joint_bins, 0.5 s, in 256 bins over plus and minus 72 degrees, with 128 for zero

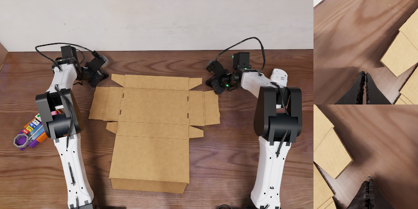R joints -2 137 99 -22 -33 -40, 554 -187 16, 44 51 -74, 73 -68 -3, 0. L joints 12 151 128 -44 40 57, 590 281 26, 44 -55 -71, -79 -62 -2, 0. Camera -13 41 818, 50 1 -87, 0 -100 -1

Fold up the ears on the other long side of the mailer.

128 128 128 128 128 128 0 128 128 128 128 128 128 0
